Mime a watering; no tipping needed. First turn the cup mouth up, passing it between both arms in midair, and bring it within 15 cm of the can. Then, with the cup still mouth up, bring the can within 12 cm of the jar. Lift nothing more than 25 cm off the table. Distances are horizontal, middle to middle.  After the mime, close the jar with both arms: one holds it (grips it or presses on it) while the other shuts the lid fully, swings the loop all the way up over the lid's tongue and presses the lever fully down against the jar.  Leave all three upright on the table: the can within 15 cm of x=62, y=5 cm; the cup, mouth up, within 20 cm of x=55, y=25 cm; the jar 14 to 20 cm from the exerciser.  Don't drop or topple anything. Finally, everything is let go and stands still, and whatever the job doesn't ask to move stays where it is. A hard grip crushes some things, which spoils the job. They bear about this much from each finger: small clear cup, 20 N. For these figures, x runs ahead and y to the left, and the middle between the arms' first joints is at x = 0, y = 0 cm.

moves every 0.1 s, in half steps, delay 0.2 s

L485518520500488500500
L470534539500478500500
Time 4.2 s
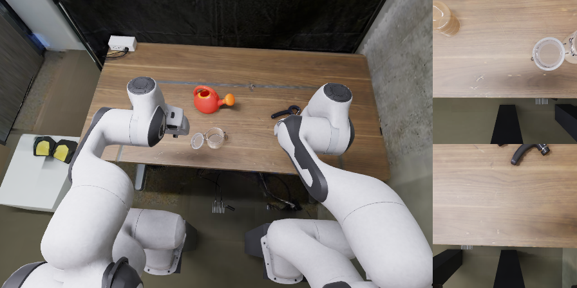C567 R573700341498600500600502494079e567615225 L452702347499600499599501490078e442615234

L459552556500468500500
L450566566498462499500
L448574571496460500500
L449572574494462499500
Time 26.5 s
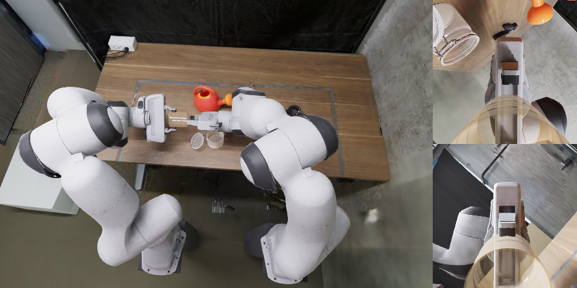C567 R470724375400499506503576565078e540628302 L458724377600500493505435576062e418628312

R474506504 L498500504
R472506503 L500500504
R472508503 L498500504
R471508503 L498500504
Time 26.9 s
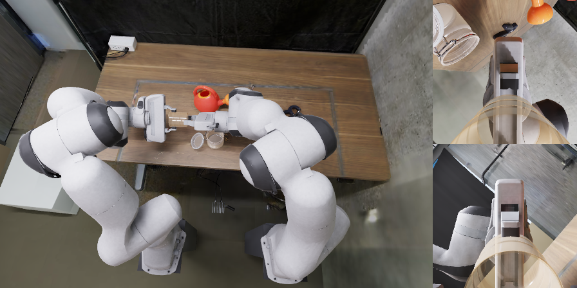C567 R468723375400499506503576565078e539628302 L458724377600500493505435576062e418628312

R477510503 L498500504
R482510506 L498500504
R489512506 L498500504
R491512507 L498500504
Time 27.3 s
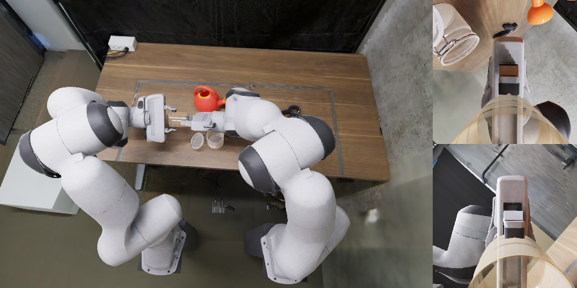C567 R465723375400499506503576565078e539628302 L458724377600500493505435576062e418628312

R491512507
R491512507
R491512507
R491512505
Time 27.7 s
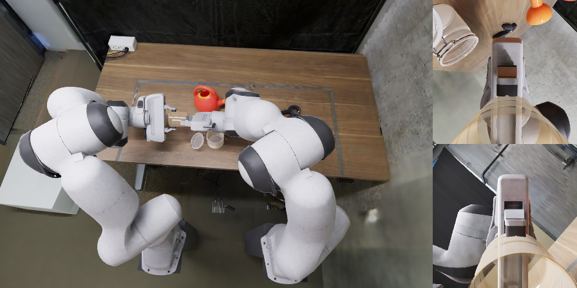C567 R465723375400499507504576565078e539628301 L458724377600500493505435576062e418628312

R494510504
R496510505
R498510504
R500510504
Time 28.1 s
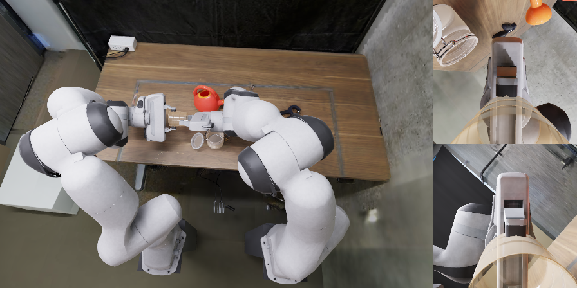C567 R464723375400500507505576565078e538628301 L458724377600500493505435576062e418628312

R500510504
R500510504
R500510504
R500510504
R500506504
R500502504
hold
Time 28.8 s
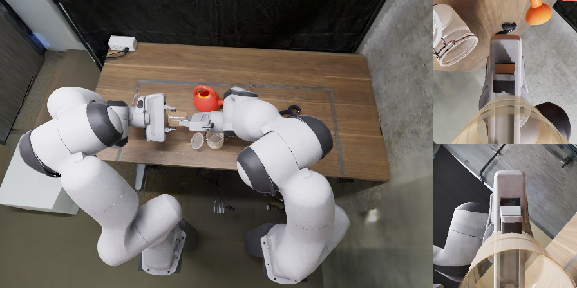C567 R464724375400501507505576565078e538629302 L458724377600500493505435576062e418628312

hold
R502498501497500501479
R502498501497500501479
R502498501497500501493
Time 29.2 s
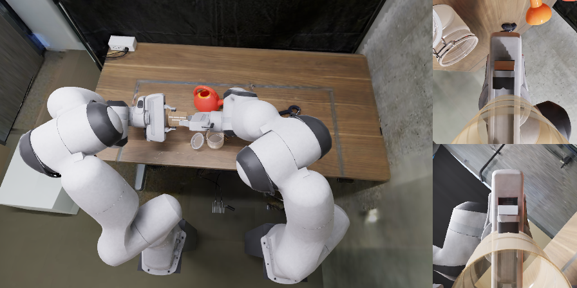C567 R464725375400501507505576565065e538629302 L458724377600500493505435576062e418628312

hold
hold
hold
hold
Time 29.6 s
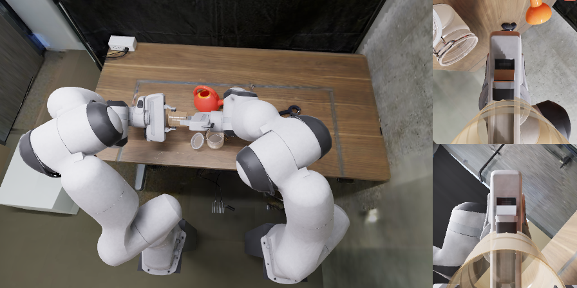C567 R464725376400501507505576565058e538629302 L458724377600499493505435576062e418628312

hold
hold
hold
hold
hold
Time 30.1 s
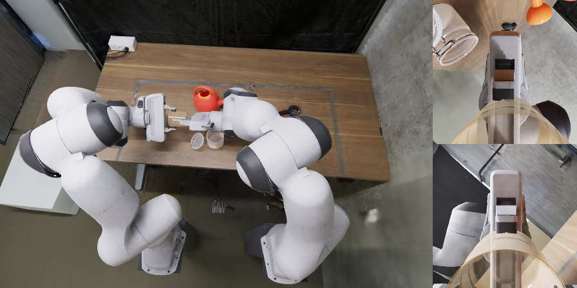C567 R464725376400501507505576564058e538629302 L458724377600499493505435576062e418628312

R500498500502500501506
R500498500502500501506
R500498500502500501505
hold
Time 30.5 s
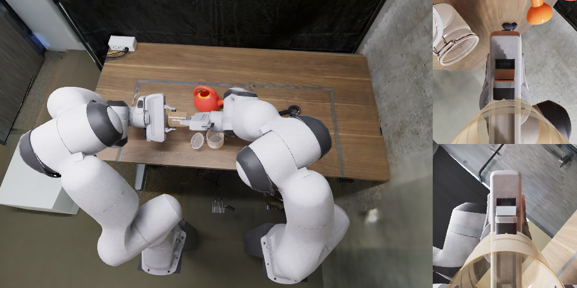C567 R464724376400501507505577564061e537629302 L458724377600500493505435576062e418628312

hold
hold
R499502497503500499495
R499502497503500499495
hold
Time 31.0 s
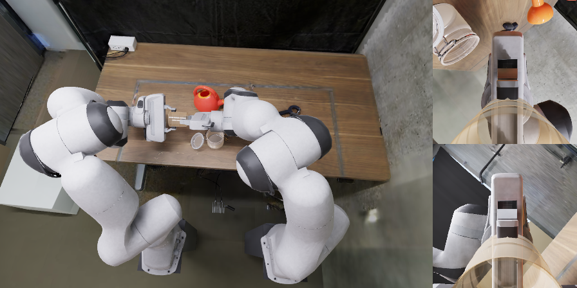C567 R464724376400500507504577564060e538629302 L458724377600500493505435576062e418628312

hold
hold
hold
hold
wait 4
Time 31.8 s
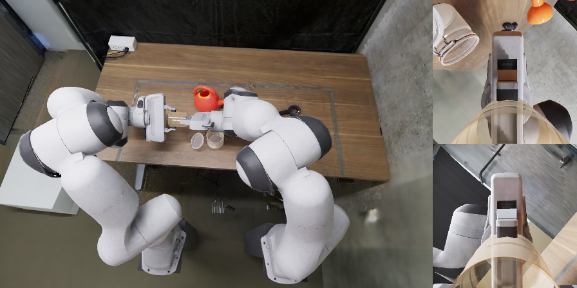C567 R464724376400500507504577564058e538629302 L458724377600500493505435576062e418628312

hold
hold
hold
hold
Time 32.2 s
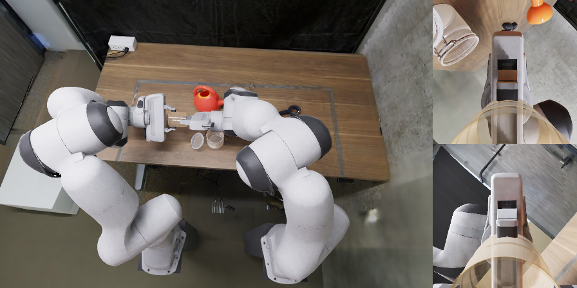C567 R464724376400500507505576565058e537629302 L458724377600500493505435576062e418628312

hold
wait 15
L502498501498500499517
L502498501498500499517
L502498501500500500509
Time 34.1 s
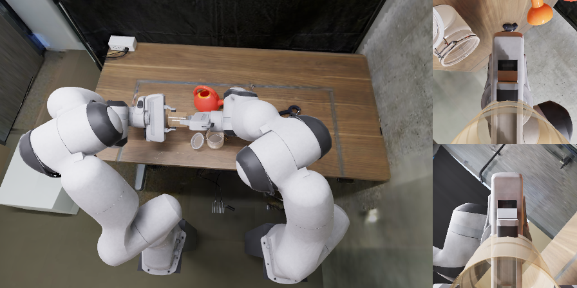C567 R464724375400501506505576565058e537629302 L458724377600500493505435576069e418628312

R509498508
R512498512 L496498498
R511498511 L494498498
R509498508 L494498498
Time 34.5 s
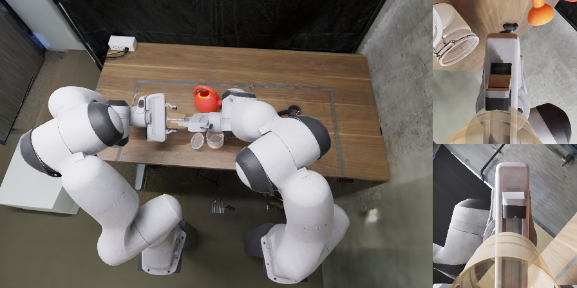C567 R463725374400501506504576564058e537629302 L459724377600500493505436577077e418628313

R520498509499502497500 L463500500
R532498507501500494500 L434500502
R543496507499500491500 L408500502
R536494502499498493500 L422498499
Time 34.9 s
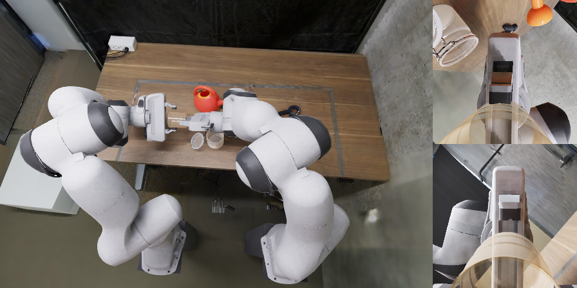C567 R465725376400502507506576565058e538629302 L455724378600501495505436576077e417628312

R527490507500496485500 L417502495493502501493
R517488512500494474500 L414508492488500503493
R511484515498494469500 L413510489482500506500
R504478526497494462500 L410510486476496511494
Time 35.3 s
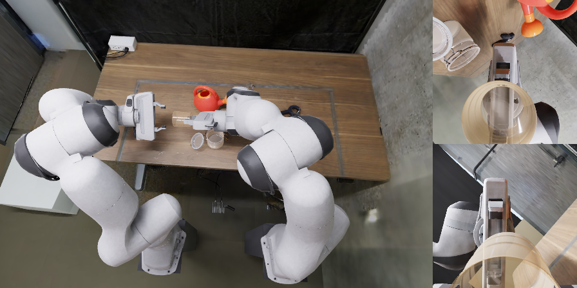C567 R469727378401511507513574566058e539628301 L443724379600505498504438579069e415628311

R499478534497492455500 L412510482470492515490
R494480539497492451500 L414510478464490519490
R492482544498494449500 L416510477461488525494
R494486545497494446500 L417508476460488527486
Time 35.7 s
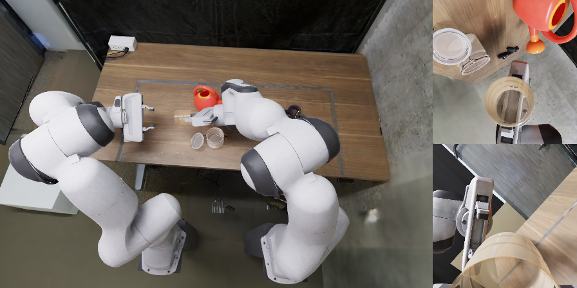C567 R470726381405530505525571566058e539626298 L432725378599511503503449586055e414627309

R494490545497496446500 L420508475461486529500
R495490548499496447500 L420508473461486529485
R497492549499496447500 L421510471460486528500
R496494550499496445500 L422512469460486528485
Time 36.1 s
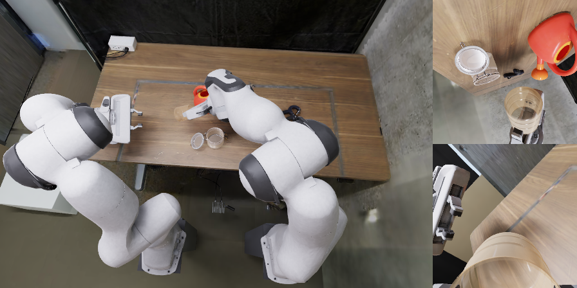C567 R470725387418557502543560567058e538625296 L418726377596528510499470595030e414624305

R496498555499498445500 L422514469458486528500
R493502558501498446500 L423516472458486528485
R492508560501498446500 L423516472458486528500
R493510562502498444500 L446512479470492520495
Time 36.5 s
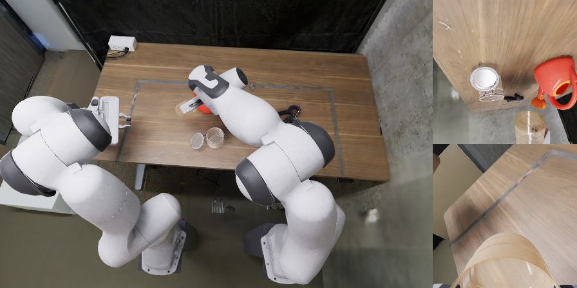C567 R471724392434575500554548569058e535626295 L408727374590541512492488599015e415622302

R493512562503500442500 L468510484482500512506
R493510562503500442500 L488510488491504507500
R494508560500498444500 L496514490494506504500
R494506550500500459500 L496514490494506504500
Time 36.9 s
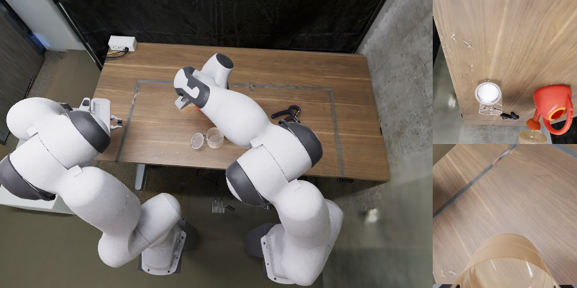C567 R471724398459591499564529571058e529630296 L401726373586549513487498599009e416621300

R495506548499500461500 L496514490495506502500
R498506545501502461500 L497514488495506502500
R502502542501502461500 L497514488495508502500
R498500536502502470500 L497514488495508502500
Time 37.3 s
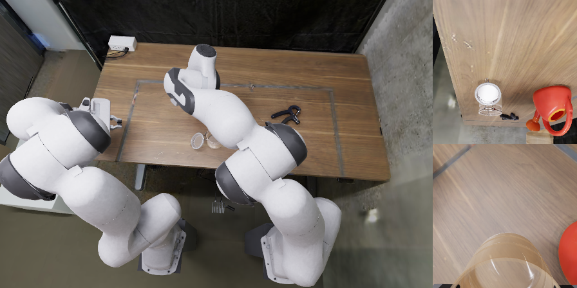C567 R470725402474597499567519572058e524635297 L401727373586549513487498599009e416621300

R497500533501502472500 L497514488497508503500
R499500532502502470500 L496512490497506503500
R501498533501502468500 L496512490497506503500
R500498535503502467500 L496512490497506503500
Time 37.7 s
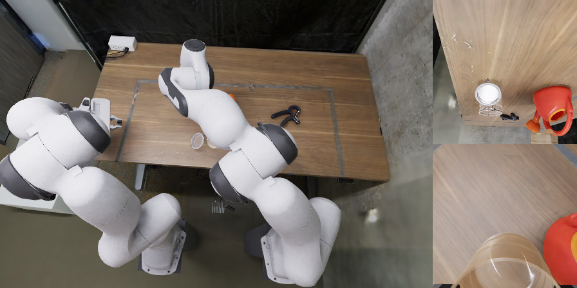C567 R470725405486599498568511573058e521639299 L401727373586549513487498599009e416621300

R499498532503504473500 L496512490495506502500
R498500525504504480500 L497512488495506502500
R500500520502504486500 L498512490497506503500
R502500516503504488500 L497512492497506503500
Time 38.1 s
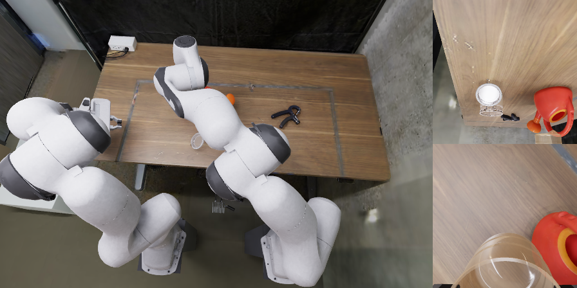C567 R470725408495600498568504573058e519643301 L401727373586549512487498599009e416621300

R503496512502504490500 L497510492497506501500
R503496512502506490500 L499510493497506501500
R503496512502506490500 L499510493
R503496512502506490500 L499510493
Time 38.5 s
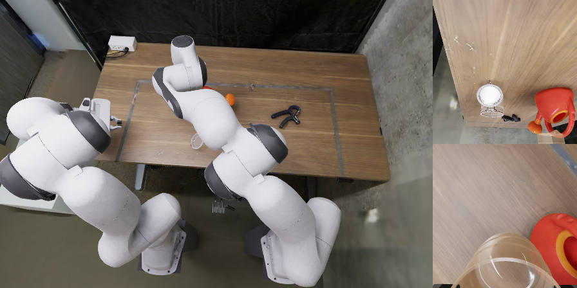C567 R470725408496600499568504574058e518644302 L401727373586550511488498599009e416621300

R503496512502504490500 L497510492
R503496512502504490500 L497510492
R502498512503504493500 L498508495
R502498510502504494500 L497508497
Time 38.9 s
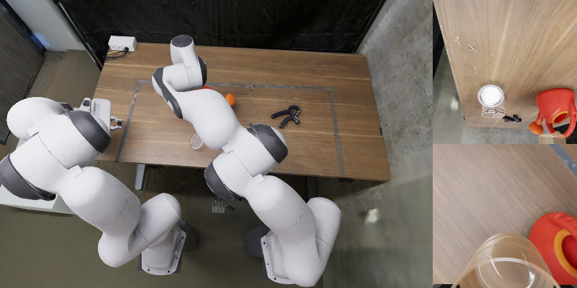C567 R470725409498600499568502573058e518644302 L401727372586550510489499599009e416621300

R503500508502504494500 L498506499
R503498508502502494500 L497506501
R503498508502502494500 L499506502
R503498508502502494500 L499506502
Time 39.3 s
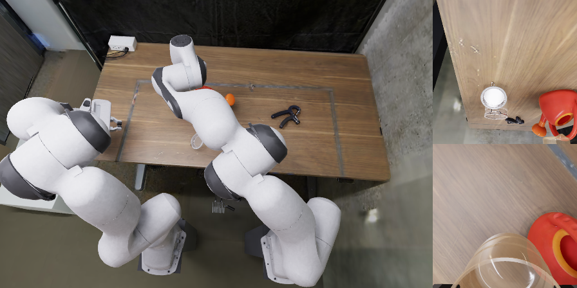C567 R470725409498600499568502573058e518644302 L401728371586551509490499599009e416621300

R501498507502502494500 L499506502
R501498507502502494500 L499506502
R499500506 L499506502
R499500506 L499504502
R500500504 L497504503
R502500505
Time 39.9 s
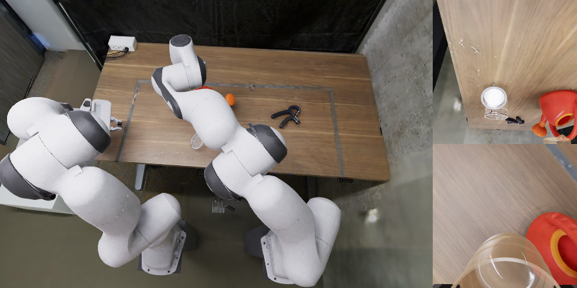C567 R470725409499600499568501573058e518645302 L401728371586550509490500599009e416621300

R502500505
R500500504
R500500504
R500500504
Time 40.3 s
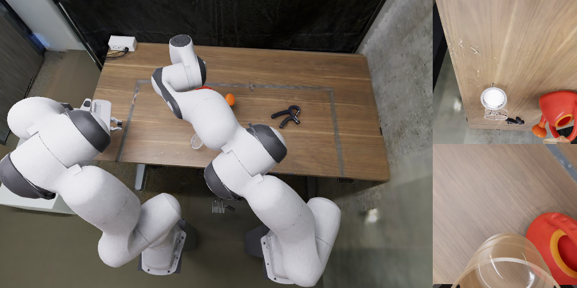C567 R470725409499600499568501573058e517645302 L401728372586550509490500599009e416622301

R478502501500488496500
R455504498502474496500
R433506493501460498500
R423508491500450500500
R423512493498448499500
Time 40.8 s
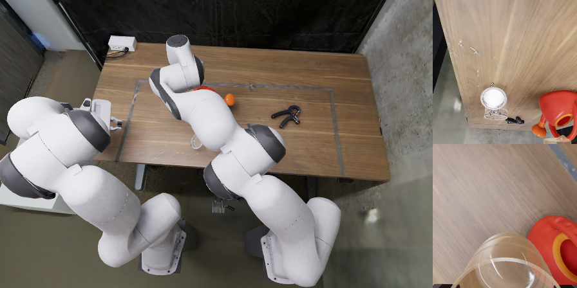C567 R466725408500600500562500578058e516646302 L401728372586550509490500600009e415622301

R427512497498448499500
R436528503500448500500
R441544505500446500500
R462568508499454502500
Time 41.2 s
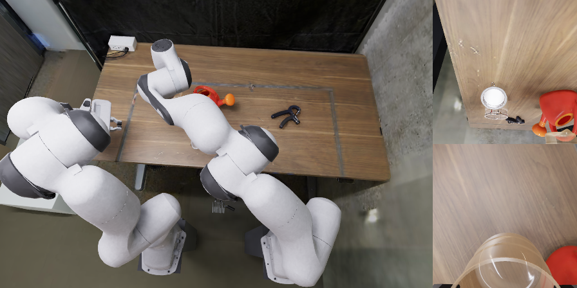C567 R454727405501600500540500592058e514651304 L401728372586550509490499600009e415622301

R477586512499462502500
R491592516501470503500
R496594516501474503500
R496590514501476503500
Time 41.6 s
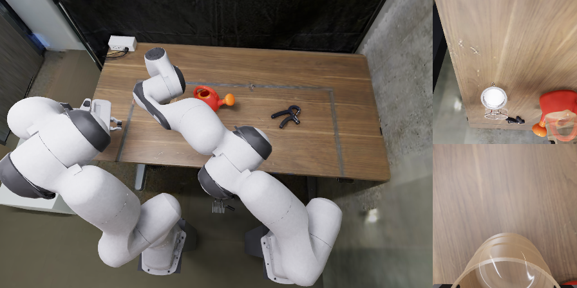C567 R449738404502600499521501598058e512658306 L401728372586550509490499600009e415622301

R495578513501478503500
R493566512503482503500
R493552512502486505500
R493540512502488505500
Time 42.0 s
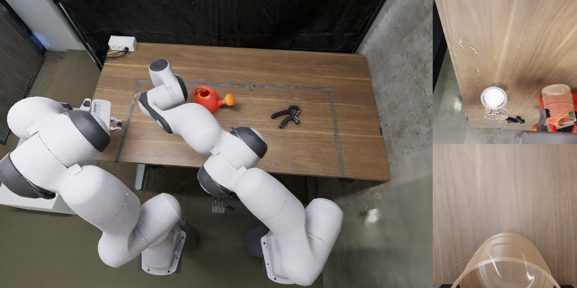C567 R450752405503600499512501599058e511664309 L401728372586550509490499600009e415622301

R493530512502490505500
R493524512502492505500
R493520512502492505500
R493518512502494505500
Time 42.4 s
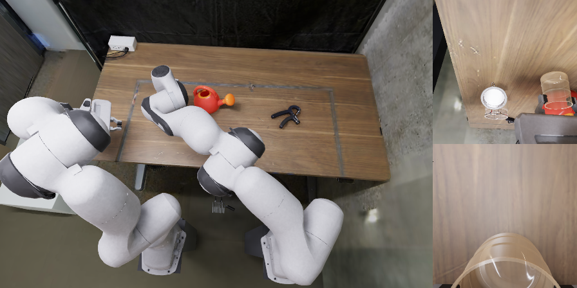C567 R450759405503600499509501600058e510668310 L401728372586550509490499600009e415622301

R493516510502494505500
R493518510502496505500
R493516510502496505500
R493516510503496503500
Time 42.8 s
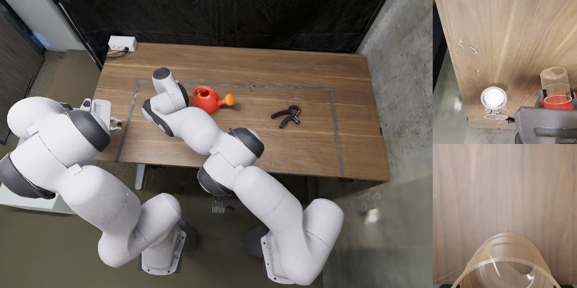C567 R450761405502600499509501600058e510669310 L401728372586550509490499600009e415622301

R493516510503496503500
R493516510503496503500
R494516508501496503500
R494516508
R494516508
R494516508
R497516507
R497516507
R497516507
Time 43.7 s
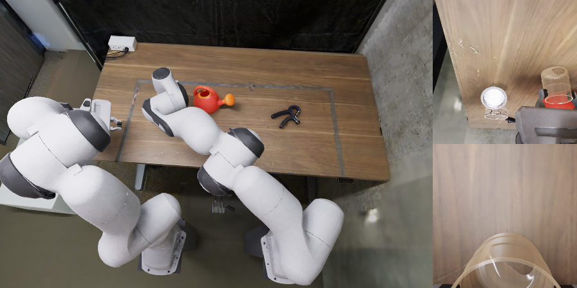C567 R449761405502600499508500600058e510669311 L401728372586550509490499600009e415622301

R497516507
R497516507
R497516507
R497516507
R497516507
R498514506
R498514506
R498514504
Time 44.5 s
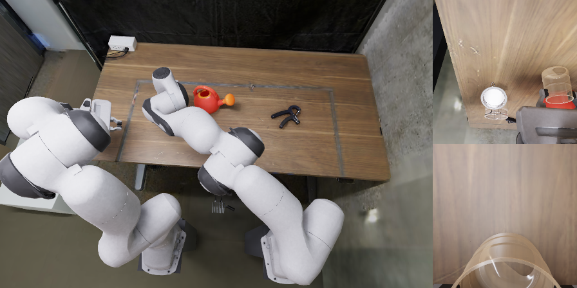C567 R449761406502600499508500600058e511670311 L401728372586550509490499600009e415622301

R498514504
R498514504
R498514504
R498514504501496503521
R498514504501496503521
R498512506501496503512
R496502505
R495494507
